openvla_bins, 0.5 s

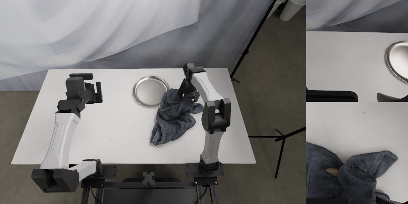R 207 -13 984, 14 35 93, 88 40 -28, 74. L -306 -27 839, 0 -36 93, 100 -1 0, 73. Camera 975, -1 -48 -88

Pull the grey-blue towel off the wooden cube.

130 133 142 127 130 128 255 128 128 128 128 128 128 254
